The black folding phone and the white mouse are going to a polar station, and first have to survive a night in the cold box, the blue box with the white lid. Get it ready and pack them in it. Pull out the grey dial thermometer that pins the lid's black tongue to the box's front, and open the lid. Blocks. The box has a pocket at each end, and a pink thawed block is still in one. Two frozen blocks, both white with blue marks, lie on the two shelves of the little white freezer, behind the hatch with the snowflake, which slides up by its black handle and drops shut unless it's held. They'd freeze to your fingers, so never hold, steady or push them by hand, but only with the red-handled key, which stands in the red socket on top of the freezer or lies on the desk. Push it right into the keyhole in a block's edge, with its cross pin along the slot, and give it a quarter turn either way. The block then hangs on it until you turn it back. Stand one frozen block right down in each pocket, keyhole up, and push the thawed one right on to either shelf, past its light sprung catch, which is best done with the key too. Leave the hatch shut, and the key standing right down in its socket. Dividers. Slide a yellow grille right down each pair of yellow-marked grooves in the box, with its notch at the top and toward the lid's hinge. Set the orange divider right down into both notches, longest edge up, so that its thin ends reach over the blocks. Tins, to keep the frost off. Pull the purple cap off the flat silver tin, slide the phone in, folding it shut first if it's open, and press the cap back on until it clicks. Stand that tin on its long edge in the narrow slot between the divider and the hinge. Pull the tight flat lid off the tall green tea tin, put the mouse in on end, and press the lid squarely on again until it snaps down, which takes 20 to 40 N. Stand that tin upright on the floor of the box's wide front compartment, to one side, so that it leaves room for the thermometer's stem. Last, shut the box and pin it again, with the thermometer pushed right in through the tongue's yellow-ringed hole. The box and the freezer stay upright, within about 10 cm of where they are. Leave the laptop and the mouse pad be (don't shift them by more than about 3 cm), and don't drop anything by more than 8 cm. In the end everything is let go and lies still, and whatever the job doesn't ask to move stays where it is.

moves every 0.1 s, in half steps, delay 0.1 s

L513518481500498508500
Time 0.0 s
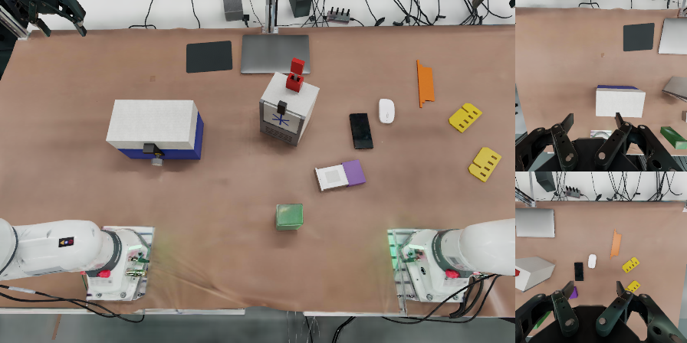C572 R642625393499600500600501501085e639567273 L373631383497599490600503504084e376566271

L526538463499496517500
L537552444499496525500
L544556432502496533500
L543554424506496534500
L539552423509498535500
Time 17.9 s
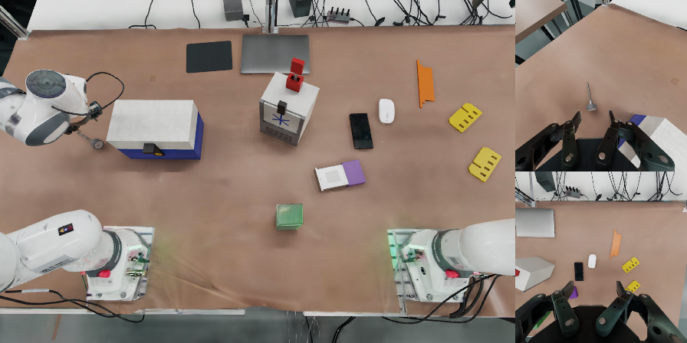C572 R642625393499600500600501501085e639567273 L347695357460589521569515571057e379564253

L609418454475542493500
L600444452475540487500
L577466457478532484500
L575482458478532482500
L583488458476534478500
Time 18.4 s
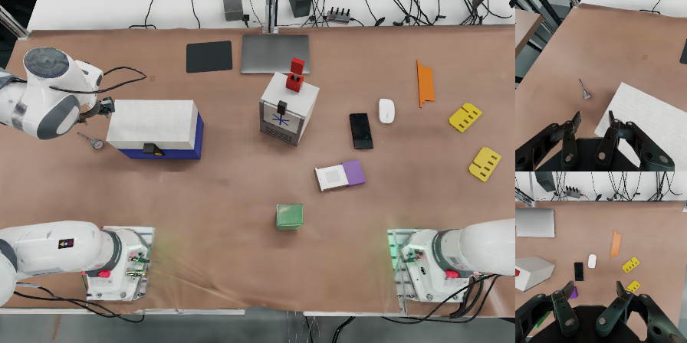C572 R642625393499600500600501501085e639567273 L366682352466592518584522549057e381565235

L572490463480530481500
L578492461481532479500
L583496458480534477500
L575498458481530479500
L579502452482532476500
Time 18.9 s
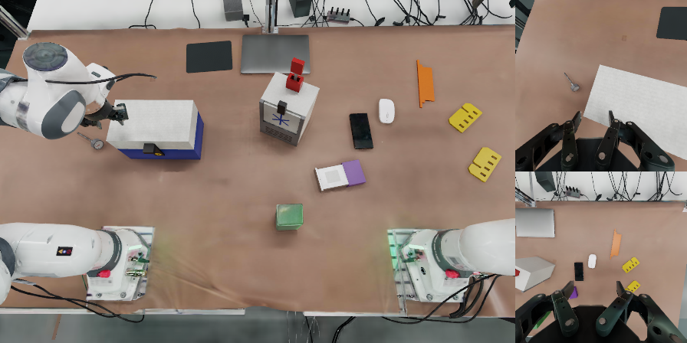C572 R642625393499600500600501501085e639567273 L379682347478597512594518530057e377566232

L583506449482532474500
L579508450482532476500
L579516444482532476500
L582526439482532476500
L578532440484532476500
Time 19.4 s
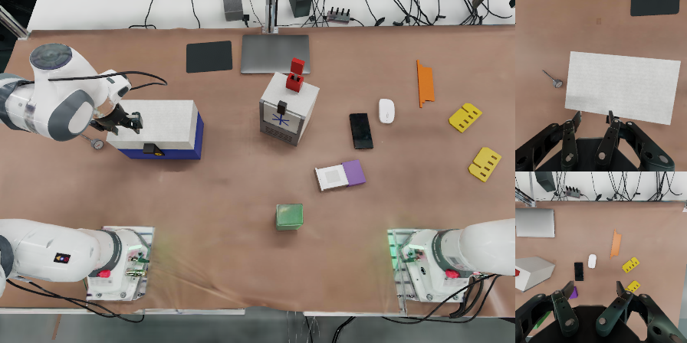C572 R642625393499600500600501501085e639567273 L392685341489599506599510511057e373566232

L558548451487524479500
L539556465491516484500
L526560477494510487500
L520556483495508489500
L519550488495506489500
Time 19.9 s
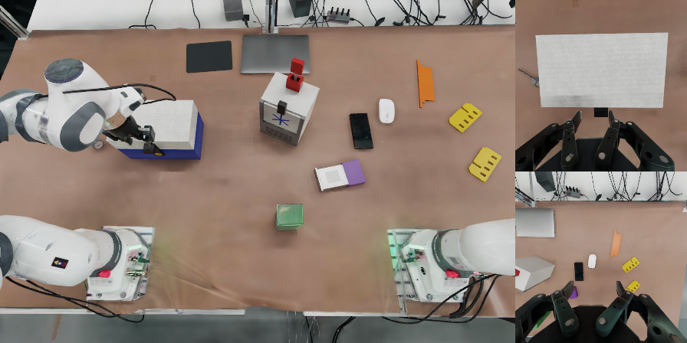C572 R642625393499600500600501501085e639567273 L400692334496600502600504500057e372565235

L518536490495506489500
L518530490495504491500
L516526491495504491500
L516524491497504490500
L514526491497502490500
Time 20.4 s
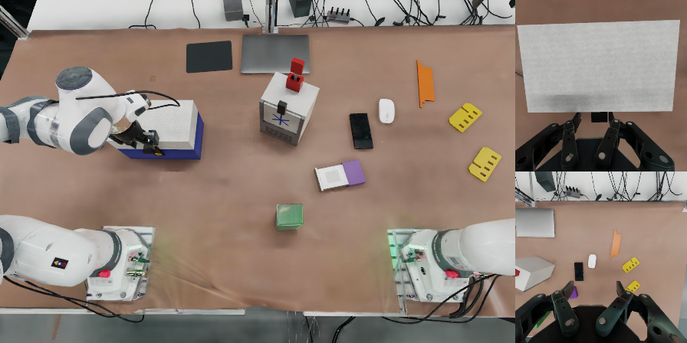C572 R642625393499600500600501501085e639567273 L400698334496600501600504499057e373564240

L514526490497502490500
L514524490497502490500
L514518490498504492500
L512512490498504492500
L512508490498504492500
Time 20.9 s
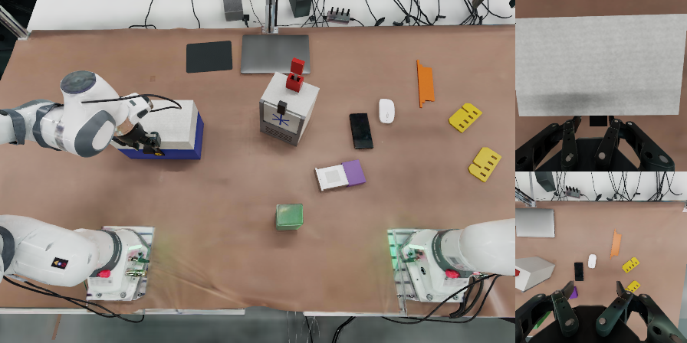C572 R642625393499600500600501501085e639567273 L401701334497600501600503499057e374564243

L512506490498504492500
L512506490498504492500
L510506491498502492500
L505504494
L501502497
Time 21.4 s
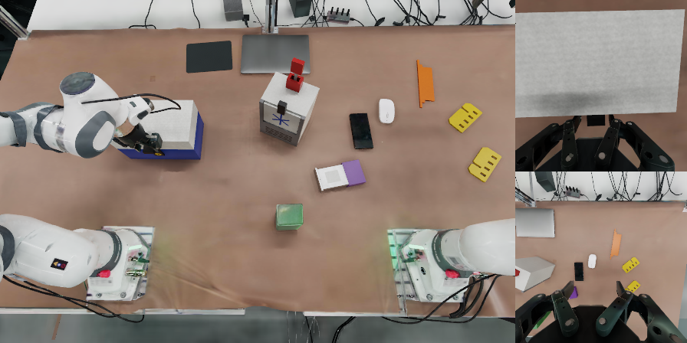C572 R642625393499600500600501501085e639567273 L402702333500600500600500498057e374564244

hold
L502498499500500500460
L502498499500500500460
L502498499500500500460
L500498500500500500461
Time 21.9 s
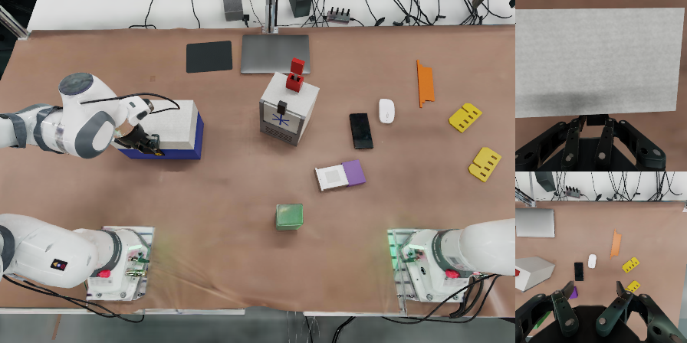C572 R642625393499600500600501501085e639567273 L402702333501600499600499498038e373564244

L498498501501500502463
L498498501501500502463
L498498501501500502463
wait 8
L499464511
L499428523504500501490
L498396542506500500490
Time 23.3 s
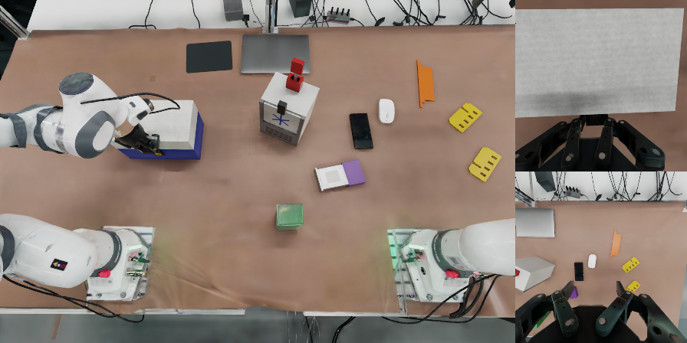C572 R642625393499600500600501501085e639567273 L402702333500600499600500498037e373564243

L500374561511500501490
L500368580515502500490
L501372592516502499490
L501384604514502498490
L501396611512502498490
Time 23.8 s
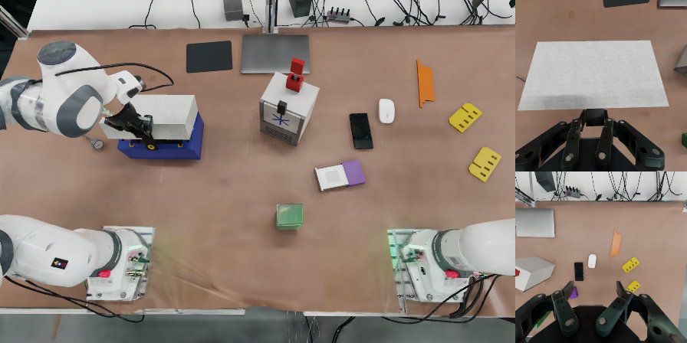C572 R642625393499600500600501501085e639567273 L402684342500600504600500499036e372565238

L500416615510502499490
L500434615508502498490
L500452601
L500464607504502499490
L499470613506502498490
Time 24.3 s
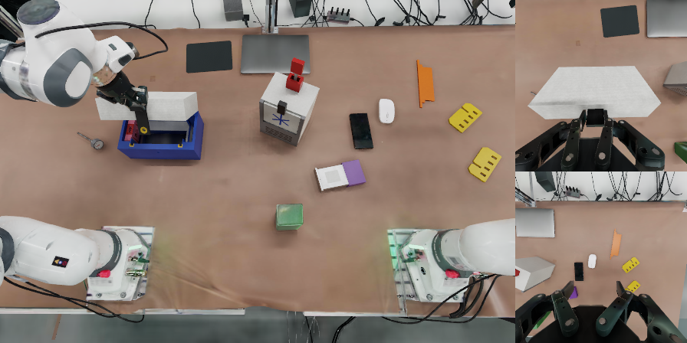C572 R642625393499600500600501501085e639567273 L403671358499599510600501499036e374564242

L500478609
L500488615506502498490
L500496621506502498490
L499502613
L499512620505502496490
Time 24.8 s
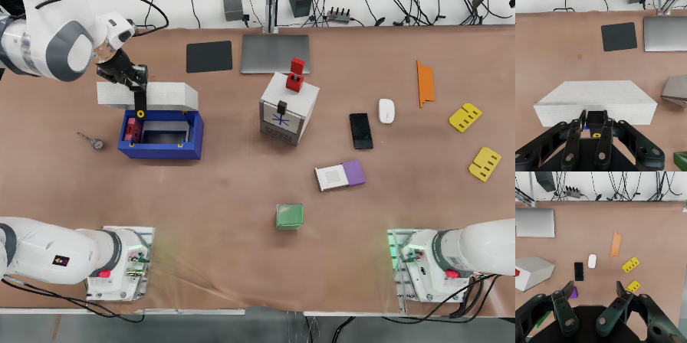C572 R642625393499600500600501501085e639567273 L403666372499599514600501499036e376564253

L499520624505502496490
L499524613505502496490
L500536615506502498490
L500544615506502498490
L499546605506502498490
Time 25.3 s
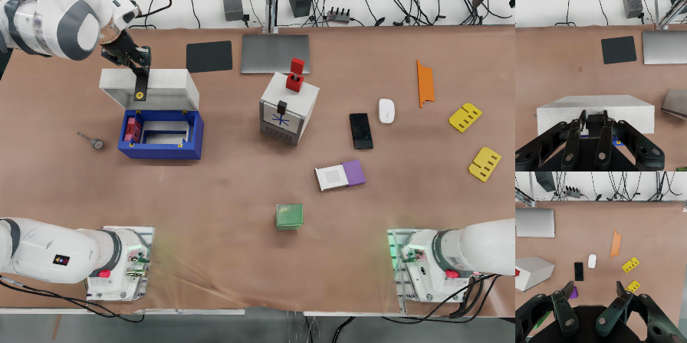C572 R642625393499600500600501501085e639567273 L404667389499598518600501499036e379565266

L498558603504504499490
L498566603504504499490
L499566592
L498574587504504499490
L498574576
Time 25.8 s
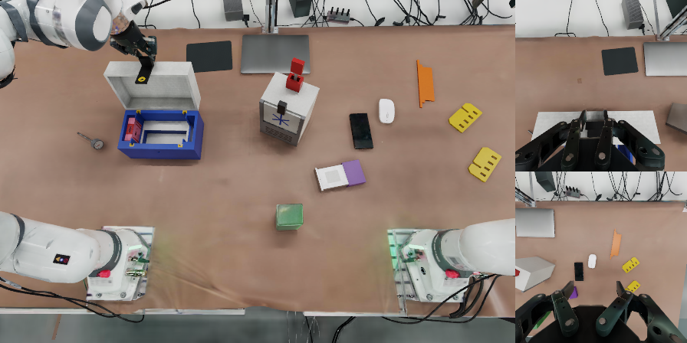C572 R642625393499600500600501501085e639567273 L404672404500598522600500500036e382569278

L497572566
L495566552500504500490
L496562541
L495556533
L494552527
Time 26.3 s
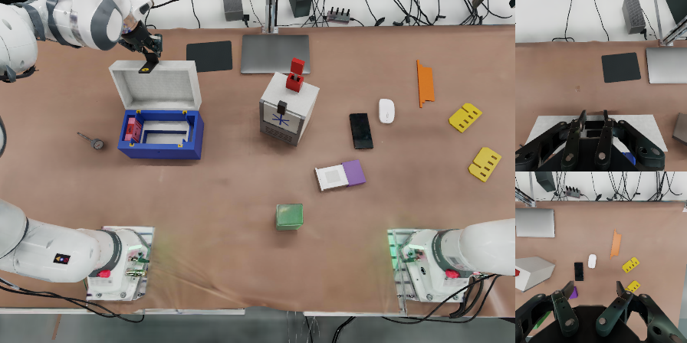C572 R642625393499600500600501501085e639567273 L404679413500597525600500500036e383573288

L494550523497504499490
L494548521
L494548521499504498490
L495548518
L495546516
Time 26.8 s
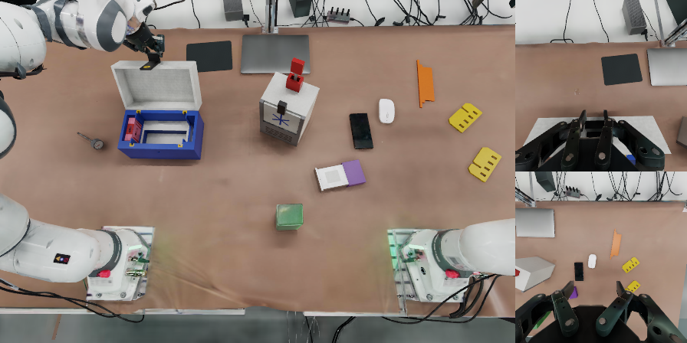C572 R642625393499600500600501501085e639567273 L404683417500597526600500499036e384575291

L493540513
L494536508
L494532506
L495532504
L495530504
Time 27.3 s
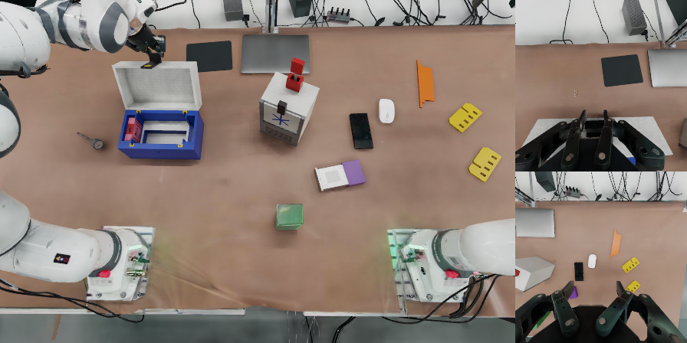C572 R642625393499600500600501501085e639567273 L405684418500596526600500499036e384576293

L494528502
L493524498
L494518494
L493512490
L492510488
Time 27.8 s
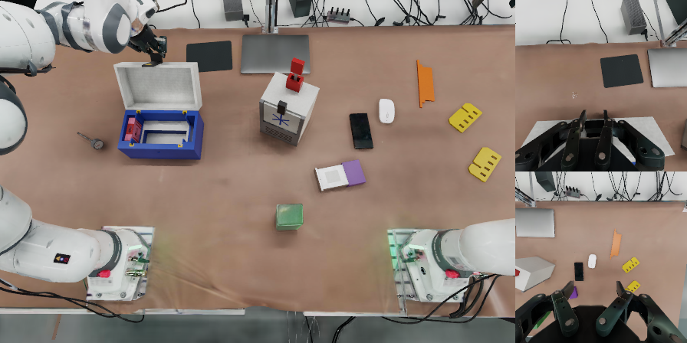C572 R642625393499600500600501501085e639567273 L405687420501596526600499497036e384577295

L494508487
L494508487
L494508487
L492508488
L494508487
L494508487
L494508487
L492508488
L494508487496500501526
L494508487496500501526
L492508488496498501526
L493504490498498501518
